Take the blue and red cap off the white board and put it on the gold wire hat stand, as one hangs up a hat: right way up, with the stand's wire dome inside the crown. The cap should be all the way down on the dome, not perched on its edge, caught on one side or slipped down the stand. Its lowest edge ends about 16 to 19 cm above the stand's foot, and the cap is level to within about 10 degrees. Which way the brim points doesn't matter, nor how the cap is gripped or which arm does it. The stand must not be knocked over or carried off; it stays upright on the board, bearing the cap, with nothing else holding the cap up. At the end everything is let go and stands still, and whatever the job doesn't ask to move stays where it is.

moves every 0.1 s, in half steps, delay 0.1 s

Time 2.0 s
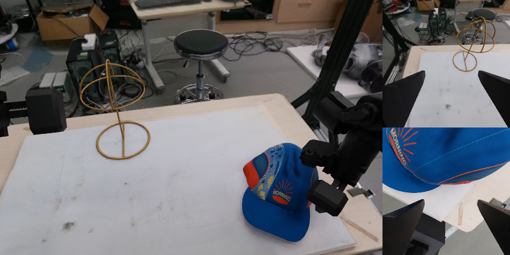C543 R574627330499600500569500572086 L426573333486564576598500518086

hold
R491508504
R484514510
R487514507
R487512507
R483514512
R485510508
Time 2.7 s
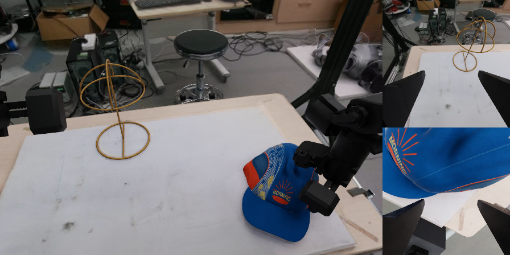C543 R570631332499600500569500573086 L426573333486564576598500518086

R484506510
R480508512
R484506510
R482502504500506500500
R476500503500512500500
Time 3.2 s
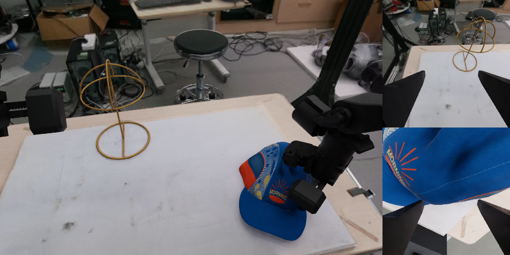C543 R567632334499600500569500572086 L426573333486564576598500518086

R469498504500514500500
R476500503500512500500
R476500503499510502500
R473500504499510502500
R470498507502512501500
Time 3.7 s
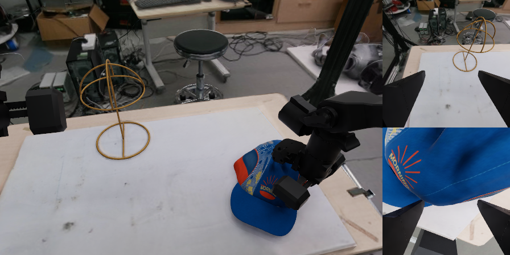C543 R560632335499600500577500564086 L426573333486564576598500518086

R473500504500512500500
R474500507500512500500
R473500509500512500500
R471500508499512502500
R475500505499510502500
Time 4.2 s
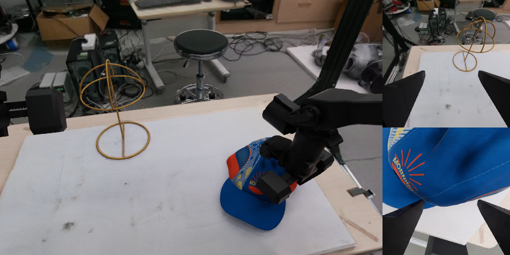C543 R553632337499600500582501557086 L426573333486564576598500518086

R476498508500510500500
R475498510500512500500
R472500511500512500500
R476500508500510500500
R475500510500510500500
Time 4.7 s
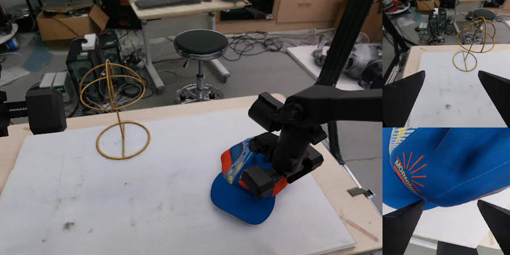C543 R547632339499600500587501549086 L426573333486564576598500518086

R474500511500512500500
R473498513499512502500
R477500511499510502500
R477500511500510500500
R473498513500512500500
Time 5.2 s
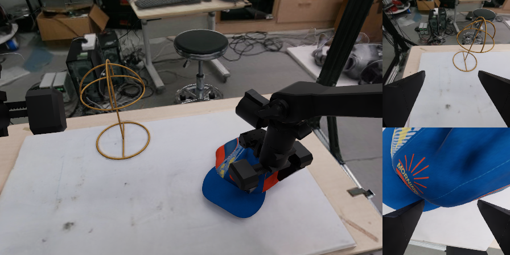C543 R541632342499600500592501540086 L426573333486564576598500518086

R473498513500512500500
R478498512500510500500
R493486496500506500500
R505474478
R515464488508502502500
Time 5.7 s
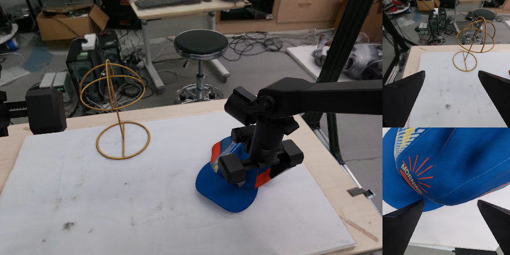C543 R537629342499600500594501533086 L426573333486564576598500518086

R517460502513502505500
R529440517524502505500
R538422522530502506500
R544414524534504508500
R547418526534504508500
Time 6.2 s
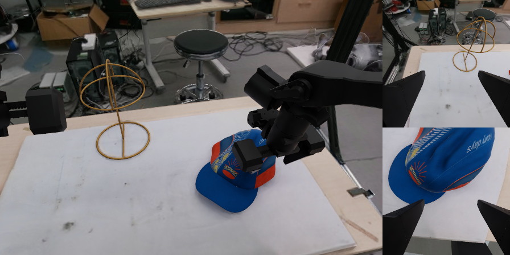C543 R543616345494598518595500532086 L426573333486564576598500518086

R547418526533504510500
R549418527534502508500
R551420528534502508500
R552422531536504509500
R554422530536504509500
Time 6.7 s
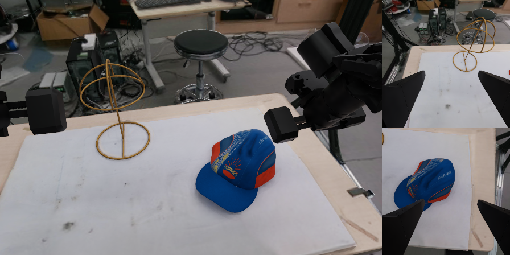C543 R556594353486586548596499528086 L426573333486564576598500518086

R553422529534504508500
R555422528534502508500
R554424530534502508500
R547436526529502508500
R539448520524502505500
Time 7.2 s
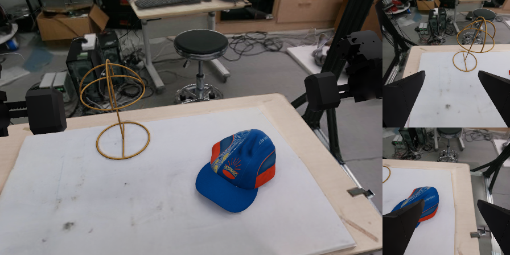C543 R569575361482567572597498525086 L426573333486564576598500518086

R520472510512502504500
R505492503
hold
hold
hold
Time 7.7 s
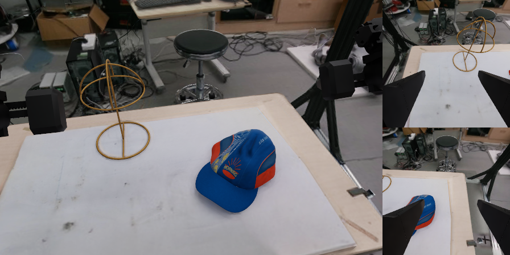C543 R571571362481564575597499525086 L426573333486564576598500518086

L503502504499502502500
L512510513499508506500
L526518524497518514500
L542532537495528522500
L556540544496534529500
L572550548495542536500
L587556549497548541500
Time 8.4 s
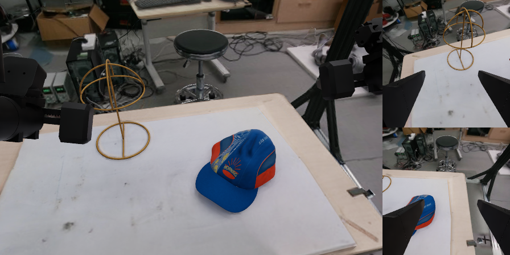C543 R571571362481564575597499525086 L436579340492564577599516497086

L600564546498552544500
L612570539501556547500
L622574528502558548500
L627576515504558549500
L630576501505560552500
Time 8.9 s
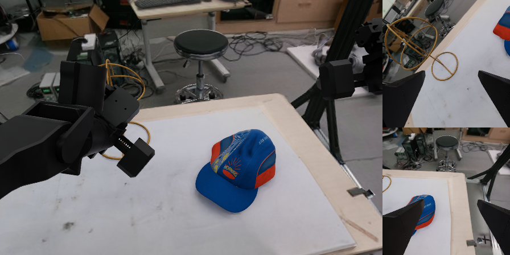C543 R571572362481564575597499525086 L466598350507563577568554450086

L630576487508558551500
L624574477510556547500
L616570467511554544500
L603564460511550541500
L589556458512544538500
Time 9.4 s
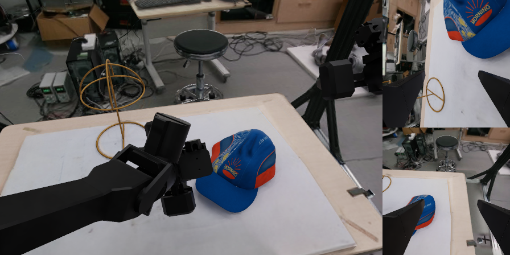C543 R571572362481564575597499525086 L496616343520562576512575435086

L574546459511538530500
L557538464510532525500
L541526472508522520500
L524518483505514512500
L508508493503504504500
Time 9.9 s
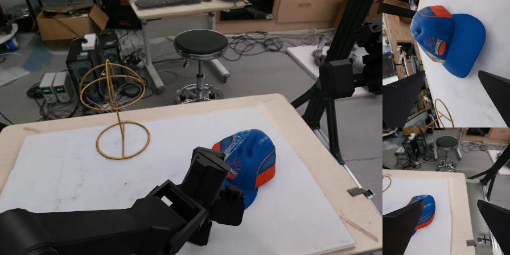C543 R571572362481564575597499525086 L509624335527561575481579442086

hold
hold
hold
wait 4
L504508500
L505516503503500499500
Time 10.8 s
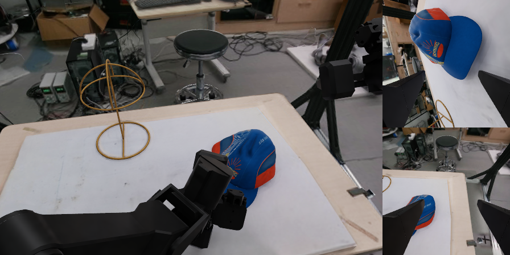C543 R572572362481564575597499525086 L509625335527561575481580443086

L508518506
L509518509503502499500
L512512513
L512508517503502499500
L511504519504502500500
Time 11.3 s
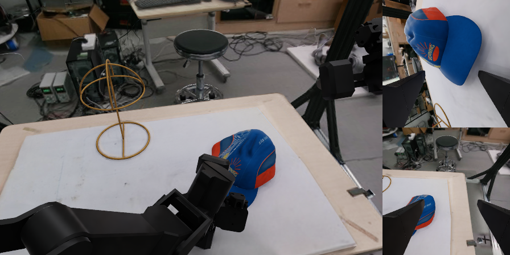C543 R572572362481564575597499525086 L511629337527559576481581444086

L509502522
L511498523504500497500
L509498522
L509498522
L509496522
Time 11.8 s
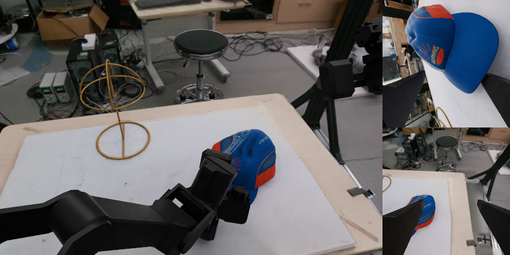C543 R572572362481564575597499525086 L513630342528557577482582446086

L508484511514502498500
L503472499526502497500
L504464493534502495500
L504460493535502493500
L504460496537502494486
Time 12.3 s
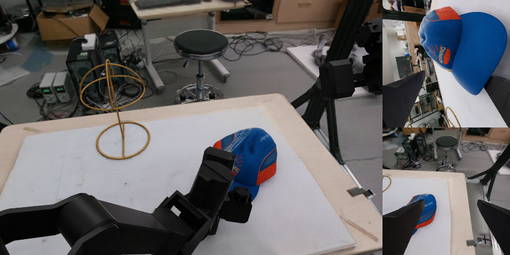C543 R572572362481564575597499525086 L514623344531539587484592464086

L505466498536502496486
L506472505529502497480
L509478509520502497490
L511486514510500498475
L513488518504500500491
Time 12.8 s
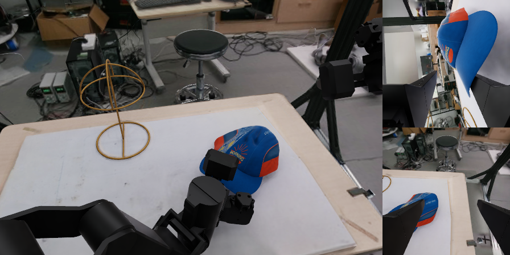C543 R572572362481564575597499525086 L517617345534519592486598485049

L512484520502500501473
L512480520500500500492
L512480520500500500478
L514476521501502498495
L503468517501502498485
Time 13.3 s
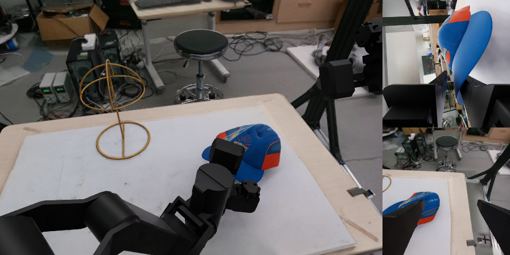C543 R572572362481564575597499525086 L519614350534519592486598485004

L491464513
L476450517504500497500
L469436520505500494500
L460422529505500491498
L457414532505500489498
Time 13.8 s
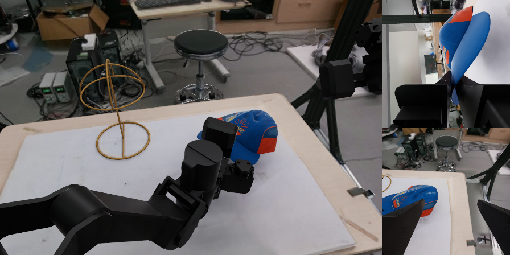C543 R572572362481564575597499525086 L514601355534516593489599487003

L453408535508502488498
L452410534508502488498
L449414535505502489498
L449414535506502488498
L448414536508500488498
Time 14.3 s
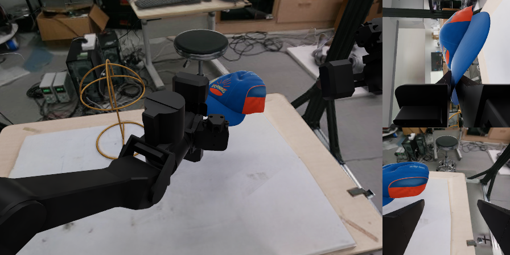C543 R572572362481564575597499525086 L501580365536508593499600492002

L448414536508500488498
L455426531506502492498
L465442525504502493498
L483468512
L495486502
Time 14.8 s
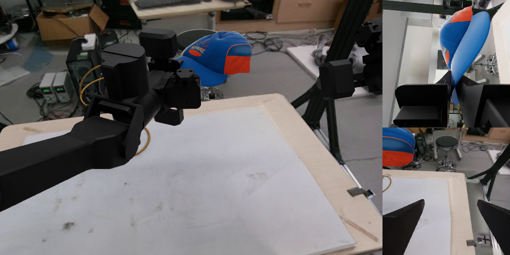C543 R572572362481564575597499525086 L491566372537502593506600495002

hold
hold
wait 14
L483502503503498499498
L438502507504492496498
L377498507510484494498
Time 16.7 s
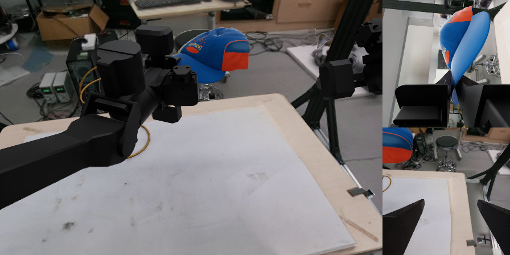C543 R572572362481564575597499525086 L489565372536501593507600497002

L332496500514476494498
L308498481516472495498
L311498462518472496498
L332500451517476497498
L374502452513482500498
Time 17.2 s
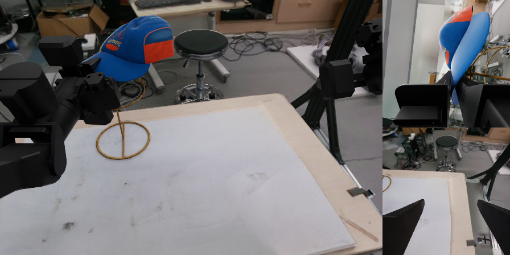C543 R572572362481564575597499525086 L442564367512485598511598513002

L423500466508488502498
L470500485504494502498
L496500496
hold
hold
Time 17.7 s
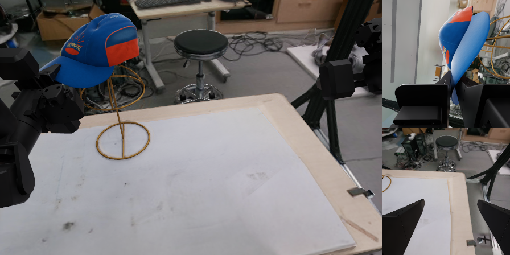C543 R572572362481564575597499525086 L432564363508482598510598517002

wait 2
L499510502
L499520502497500501498
L499528502
L499530502
L498530504496500503498
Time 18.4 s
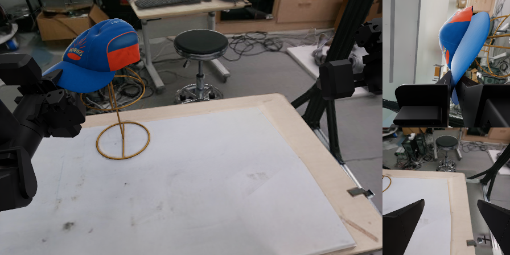C543 R572572362481564575597499525086 L432568363508483598510598516002

L499528502
L499528502
L499528502497500501498
L500526500
L502528501497500501498
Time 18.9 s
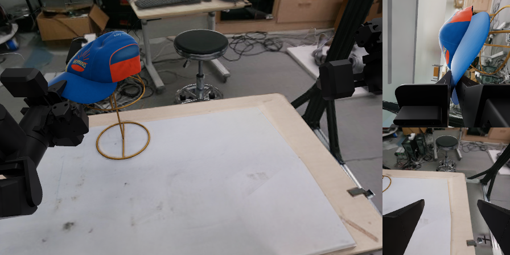C543 R572572362481564575597499525086 L432574363508485598509599515002

L500520500
L499514502
L499516502
L502518501
L502518501
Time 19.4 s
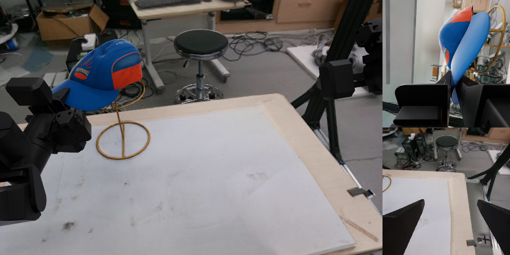C543 R572572362481564575597499525086 L432579363508485599508599514002

L500516500
L499518502
L499514502
L500512500
L500512500
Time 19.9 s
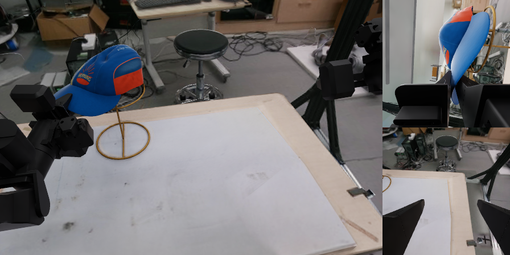C543 R572572362481564575597499525086 L432582363508485599508599514002

L500512500
L500512500
L500512500
L499508502
L500510500
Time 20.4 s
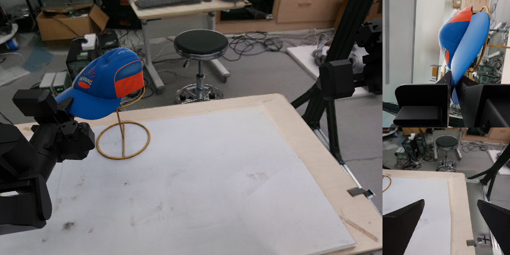C543 R572572362481564575597499525086 L432584363508485599508599514002

L500510500
L500512500
L499512502
L500510500
L500508500
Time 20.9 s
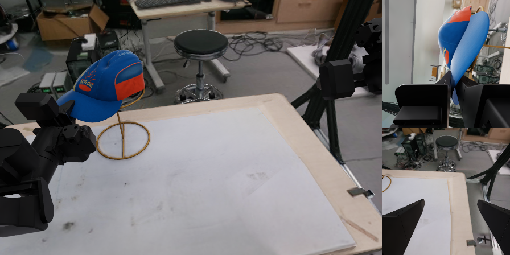C543 R572572362481564575597499525086 L433586363508485599508599514002

L500508500
L497506501497500501533
L497504501497500501533
L497502501500500500527
L500500500500500500505
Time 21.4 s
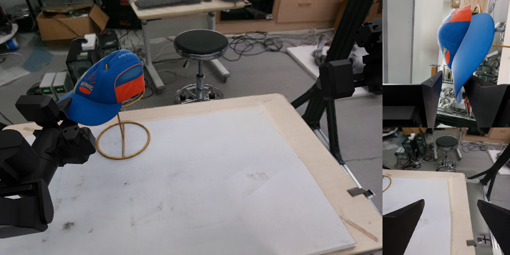C543 R572572362481564575597499525086 L432587363508486599508599513034

hold
hold
hold
hold
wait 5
L501502489500500500519
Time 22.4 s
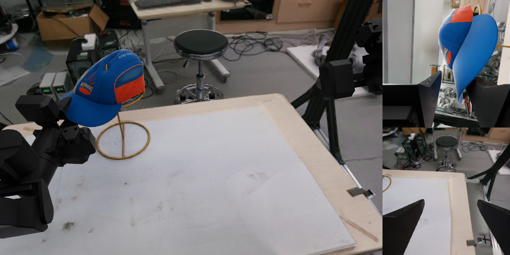C543 R572572362481564575597499525086 L432587363508486599508599513033

L499502479500500500519
L497502471500500500525
L497500471500500500514
L498500472500500500526
L499498470500500500515
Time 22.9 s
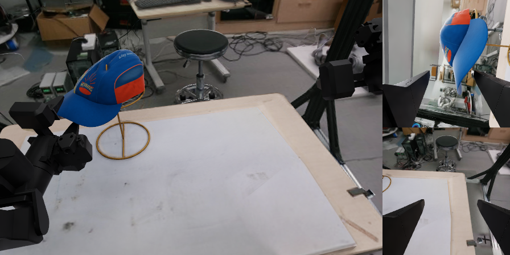C543 R572572362481564575597499525086 L432587357508486599508599513077

L498478461500500500510
L497458453
L498450452
L497450453
L498472472
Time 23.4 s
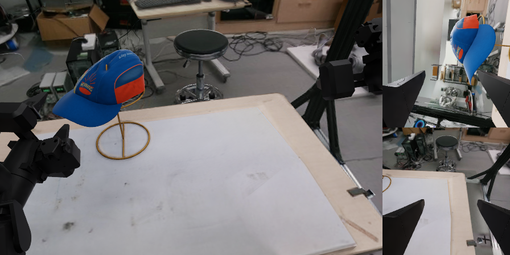C543 R572572362481564575597499525086 L431579347508486599508599514086

L500492491
hold
hold
hold
hold
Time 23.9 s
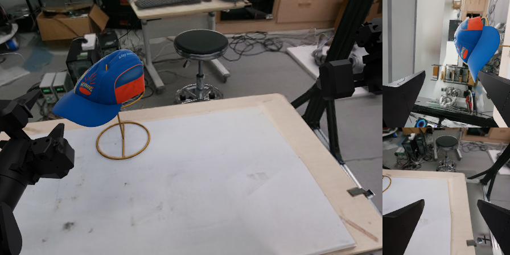C543 R572572362481564575597499525086 L431576345508486599508599513086

hold
hold
hold
hold
hold
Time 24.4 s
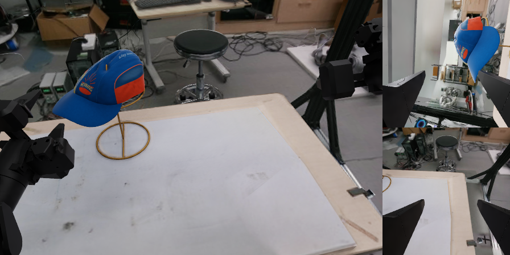C543 R572572362481564575597499525086 L431577345508486599508599513086

hold
hold
hold
hold
hold
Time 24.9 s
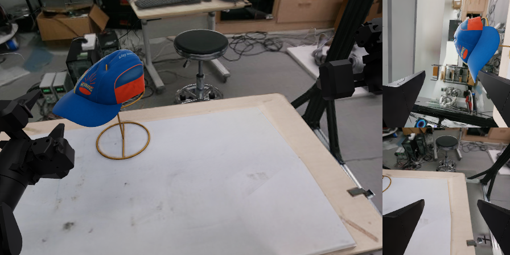C543 R572572362481564575597499525086 L431577345508486599508599513086

done
